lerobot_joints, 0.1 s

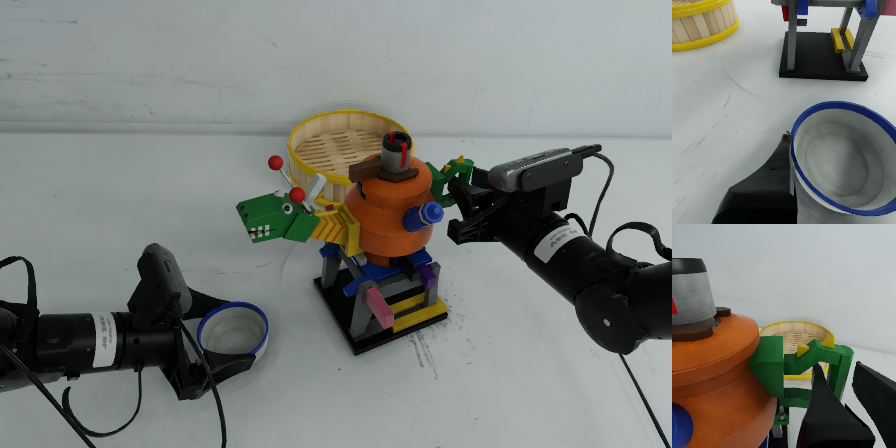R joints 12 107 -46 -14 -53 7, 469 -143 171, 90 42 -10, 43 -91 0, 29. L joints 2 111 -38 75 -53 -24, 343 136 42, 42 -75 -51, -87 -49 0, 81. Camera 14 19 515, 74 -1 -67, 0 -100 1
{"right_j1.pos": 12.2, "right_j2.pos": 107.1, "right_j3.pos": -45.9, "right_j4.pos": -13.9, "right_j5.pos": -52.7, "right_j6.pos": 7.4, "right_grip.pos": 29, "left_j1.pos": 1.6, "left_j2.pos": 110.6, "left_j3.pos": -37.5, "left_j4.pos": 75.0, "left_j5.pos": -52.5, "left_j6.pos": -24.4, "left_grip.pos": 81}

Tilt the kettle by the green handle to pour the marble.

{"right_j1.pos": 12.2, "right_j2.pos": 107.2, "right_j3.pos": -45.9, "right_j4.pos": -13.9, "right_j5.pos": -52.6, "right_j6.pos": 7.4, "right_grip.pos": 27, "left_j1.pos": 1.6, "left_j2.pos": 110.6, "left_j3.pos": -37.5, "left_j4.pos": 75.0, "left_j5.pos": -52.5, "left_j6.pos": -24.4, "left_grip.pos": 70}
